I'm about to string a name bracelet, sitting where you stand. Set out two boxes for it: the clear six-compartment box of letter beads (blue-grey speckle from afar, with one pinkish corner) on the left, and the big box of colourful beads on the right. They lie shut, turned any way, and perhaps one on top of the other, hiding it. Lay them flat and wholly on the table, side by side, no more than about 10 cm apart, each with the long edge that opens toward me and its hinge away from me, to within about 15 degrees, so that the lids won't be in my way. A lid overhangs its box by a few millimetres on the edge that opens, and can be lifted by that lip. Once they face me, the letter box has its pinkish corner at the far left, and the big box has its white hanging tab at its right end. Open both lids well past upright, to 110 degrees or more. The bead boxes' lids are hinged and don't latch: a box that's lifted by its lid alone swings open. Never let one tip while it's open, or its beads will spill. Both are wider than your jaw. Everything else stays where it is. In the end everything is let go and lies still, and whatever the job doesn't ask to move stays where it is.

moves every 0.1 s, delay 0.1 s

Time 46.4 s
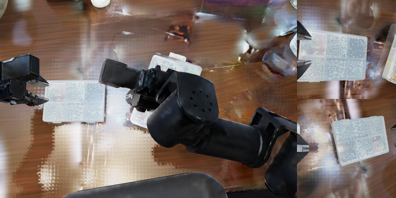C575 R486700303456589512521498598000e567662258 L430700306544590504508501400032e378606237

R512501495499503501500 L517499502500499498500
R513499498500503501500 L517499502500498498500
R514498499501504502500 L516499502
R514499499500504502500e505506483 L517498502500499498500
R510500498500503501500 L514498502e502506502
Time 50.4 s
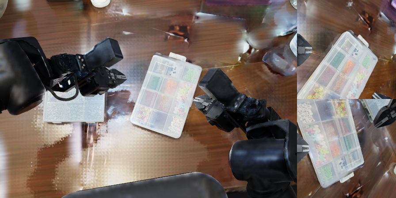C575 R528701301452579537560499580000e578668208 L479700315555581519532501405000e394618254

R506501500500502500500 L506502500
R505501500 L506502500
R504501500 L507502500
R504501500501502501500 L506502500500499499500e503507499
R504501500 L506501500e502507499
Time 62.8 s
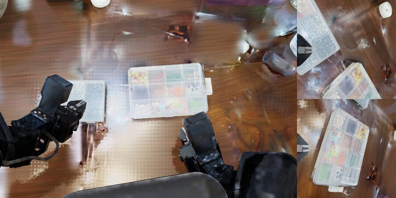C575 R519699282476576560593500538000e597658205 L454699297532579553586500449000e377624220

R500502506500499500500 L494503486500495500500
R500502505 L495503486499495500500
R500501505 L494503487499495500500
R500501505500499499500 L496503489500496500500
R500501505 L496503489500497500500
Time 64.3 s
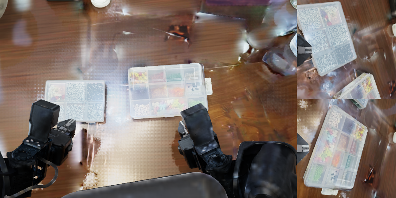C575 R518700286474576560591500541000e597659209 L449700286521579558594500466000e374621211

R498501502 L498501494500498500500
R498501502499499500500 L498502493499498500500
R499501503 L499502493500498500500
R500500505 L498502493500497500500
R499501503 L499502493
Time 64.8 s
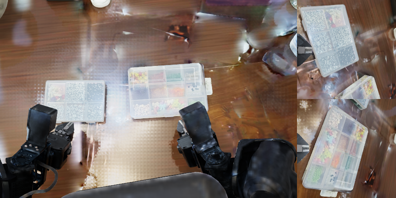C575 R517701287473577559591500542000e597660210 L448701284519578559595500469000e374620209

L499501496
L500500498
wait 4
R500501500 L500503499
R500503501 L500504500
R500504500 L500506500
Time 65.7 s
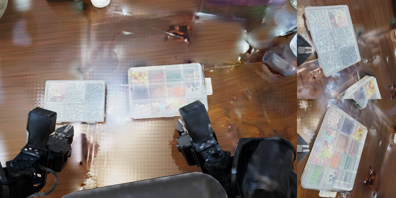C575 R517701287473576559591500541000e596660211 L447701282518579559596500470000e374620208

R501504500 L501505501
R501503500 L501504500
R501503500 L501504501
R501504500 L501505500
R501504500 L501505500
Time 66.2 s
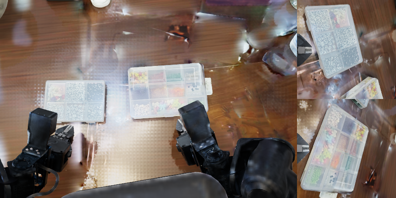C575 R517703288473576559591500541000e596660211 L447703283518579559596500470000e374621208

R501505500 L502505500
R501503499 L502504501
R501503499 L501504501
R501504500 L501504501
R501505500 L501505500
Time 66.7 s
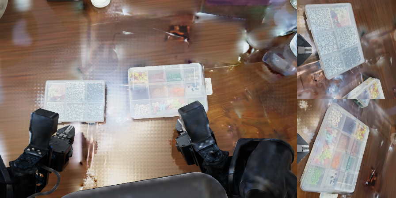C575 R516704288473576559591500541000e596660211 L447705283518579559596500471000e375622209

R501505500 L502506500
R501503500 L501504500
R501503500 L501504500
R501504500 L501504501
R501505500 L501506501
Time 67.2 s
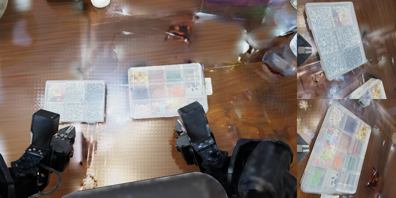C575 R516706288473576559591500541000e597660211 L447707283518579559596500471000e375623209

R501504500 L502505501
R501503500 L501504500
R501503500 L501504500
R501504500 L501505500
R501504500 L502505500
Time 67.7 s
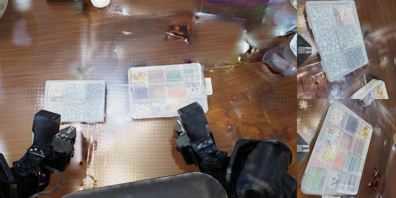C575 R516707288473576559591500541000e597660211 L447709283518579559596500471000e375624209

R502504500 L502505501
R502503500 L501504501
R501503500 L501504500
R501504500 L501504500
R501505500 L502505500
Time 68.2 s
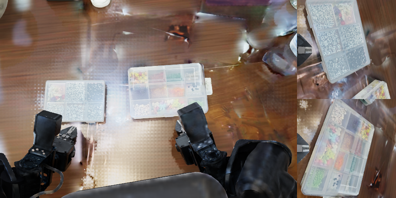C575 R516709288473576559591500541000e597660211 L447711283518579559596500471000e376625209

R501505500 L502506501
R501503500 L502504500
R501503500 L501504500
R501503500 L501504501500501500500
R501504500 L501505501
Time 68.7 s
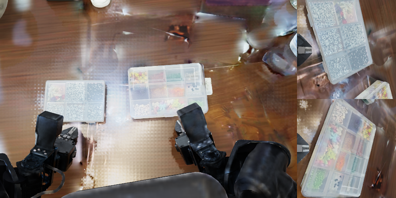C575 R516711288473576559591500541000e597660211 L447713283518579559595500470000e376626210

R500500500 L500500500
R500500500 L500500500
hold
hold
hold
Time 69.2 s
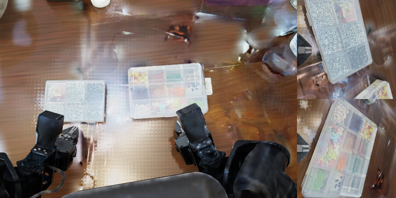C575 R516711288473577558591500542000e597660211 L448713283519579559595500470000e377626210

R501501500
R501503500 L500500502
R501503503 L500500505
R501502506 L500500509
R501500510 L500499511
R500500511 L500499511
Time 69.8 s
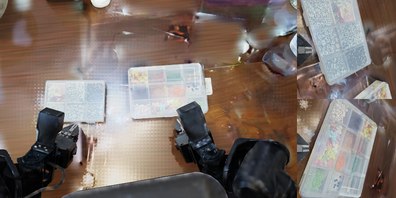C575 R516712290473577558591500542000e597660212 L448713285519579559595500470000e377627211

R500500511 L500499512
R499500511 L501499512
R500499508 L500499508
R501499504 L500499504
R501497501 L500498502
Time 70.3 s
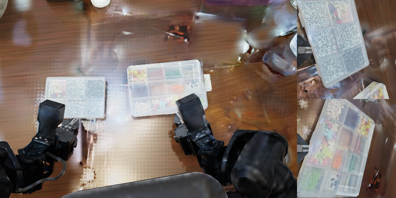C575 R516712294473577558591500542000e595662215 L447713289519579558595500470000e378628213

R501494501 L500496502
R500491502 L500493503
R500490503 L500492503
R500488504 L500491503
R501487504 L499489504
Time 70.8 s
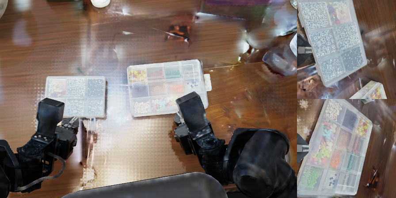C575 R516709294473577558591500542000e595662215 L448711290519579558595500470000e377627213

R500486505 L499488505
R500487505 L499488506
R500486506 L500488506
R500485507 L499487507
R500483509e488506503 L499485509
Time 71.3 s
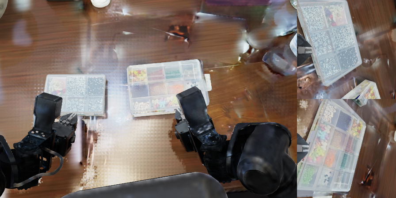C575 R516703295473577558591500542000e593663217 L448706291519579558595499470000e377626214

R500482510e487506505 L499483510
R500480513503501501500 L500481514503500500500
R500478516504501501500 L499481518505500499500
R499477519505500502500 L499481523507500498500
R498476523507500503500 L499480527508500498500
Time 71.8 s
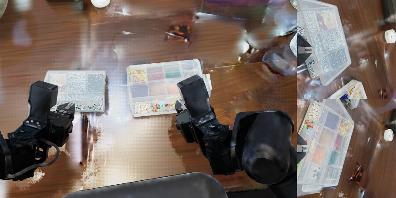C575 R516695300473575560591500542000e589665220 L448698298520576561595500469000e376624216

R500481520507500503500 L499485523507499498500
R501487515505501502500e509496510 L500489518506500498500
R501490512504500501500 L500493514504500498500
R501491513504500501500 L500493514504500499500
R501491513504500501500 L501492515505500499500
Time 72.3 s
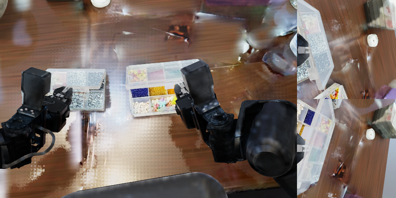C575 R515687308469568567591500541000e590664225 L447693307522570568595500469000e376624217

R501494509 L501494511504500499500
R501495510502500500500 L500495510503500499500
R500495512503500501500 L501495512504500498500
R500494514504500501500 L501494514505500498500e503508499
R500495513504500501500 L500496513504500498500e503508499
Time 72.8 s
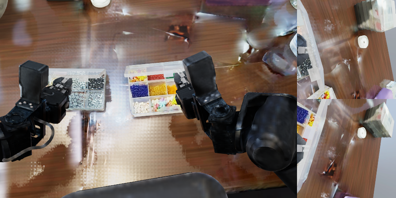C575 R514683314468563570591500541000e591664228 L447690313524564573595500469000e377625218

R501494514503500501500 L500497512504499498500
R501496510502500501500 L500497509504499499500
R501497512503500501500 L501498509503500499500
R501498514503500501500 L501499511503500499500
R500498514503500501500 L501498513504500499500
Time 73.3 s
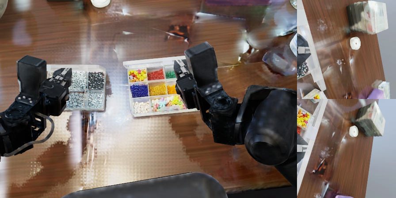C575 R514681320466559574591501542000e592663231 L447689318524559577595500470000e378627218

R500498515504500501500 L501497514505500498500
R500499515504500501500 L500498513505500498500
R501500510e497501503 L500500509503500499500
R500500510e495502504 L501501509
R499500513 L501501511
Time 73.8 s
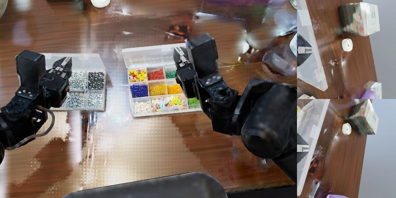C575 R513680327465554576591500542000e592663233 L447688324525554581595500470000e380630220

R500500516501500500500 L501500513
R500501516 L500500514
R499501515501500500500 L500500514
R499500512 L500499510
R499502511 L500500510
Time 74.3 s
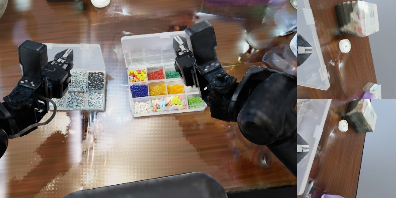C575 R513681334465553577591500542000e590663238 L447689329526553581595500470000e382632223

R499503513 L501502511
R499504514 L500503513
R498504514 L500504513
R499504514 L500504512
R499503509 L501502507
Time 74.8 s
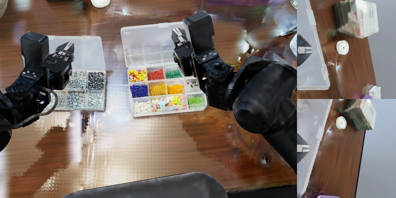C575 R512682340465553577591500542000e588662242 L447691335526553581595500470000e384634226

R499504509e494502502 L501503507
R498506511 L501506509
R499507512 L501507509
R500505510 L501505507
R500495497 L501494496
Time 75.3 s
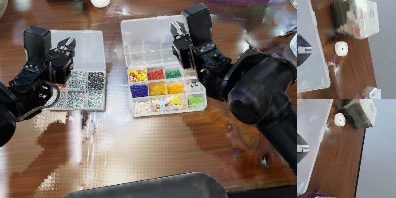C575 R512685346465553577591500542000e586663244 L447693339525553581595500470000e385635228

R501485486 L501485486
R501479482 L499480482e490493485
R502480482 L499480482e490492484
R501488489 L500488489
R501496496 L500497496
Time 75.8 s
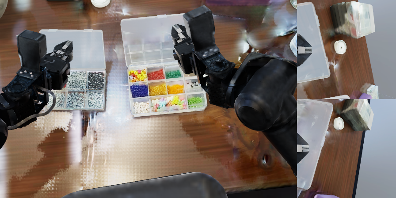C575 R512678339465553577591499542000e587663242 L448686333526553581595500470000e383633224

R501501499
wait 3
R505501495500501500521 L495500495501500500521
R509500491500501500521 L491499491501500500521
R511501488500500500517 L490501489500500500516
R512501489500500500505 L491500489500500500505
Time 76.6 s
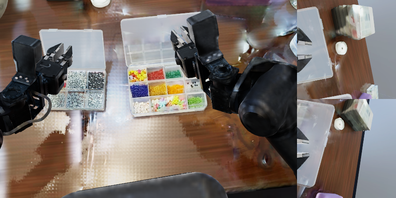C575 R514677337465553578591500541018e588663240 L445685330526553581595500470018e381631221

R509502490 L492500491
R509501491500500500522 L492500491500500500522
R510500490500500500522 L491499490500500500522
R511500488500500499515 L490499489500500500515
R511500488 L490498489
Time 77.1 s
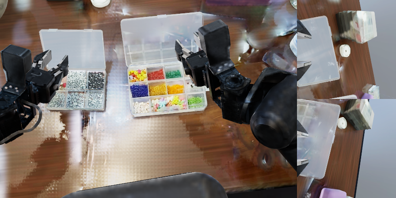C575 R519677332465553578591500541040e593662234 L441685325525553581595500470040e378627217

R509500491 L492499491
R509500491500500500522 L493498492500500500522
R509498490500499500522 L492497490500500499522
R511498488500499500515 L491497489500500499514
R511497489 L490498489
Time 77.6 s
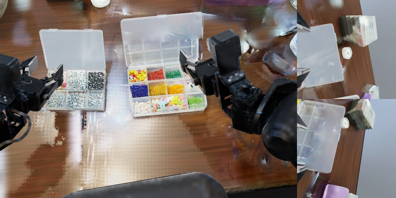C575 R523676327465552578591500541062e598660228 L436684320526552581595500470061e375622212

R509499490e504498488 L493498491
R508497491500500499522e503498489 L493497491499500500522
R508496490500500500522 L493495491499501500522
R508495491500500500515 L492494492500500500515
R508496491 L493494492
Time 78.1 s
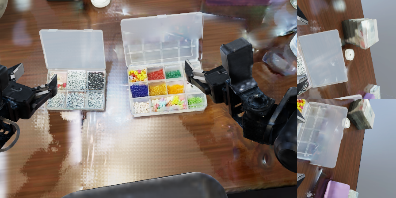C575 R528674322465552578591500541083e601658223 L432682315526553581595500470083e373616208

R507496492 L494495492
R506497494 L495496494
R511486488500500499522 L490486488500501500522
R516475481500500500522 L486475481500501500522
R513481489501500499516 L488482488500500501515
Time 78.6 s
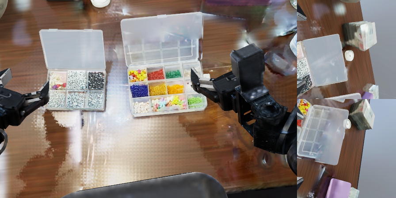C575 R531669317464553577591501542097e604656219 L428677310526553581595499469097e371609204

R507495498 L497494496
hold
hold
hold
hold
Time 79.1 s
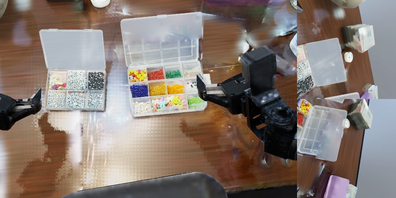C575 R534666315465552578591500542107e605655217 L426674308526553581595500469106e371603201

hold
hold
hold
hold
hold
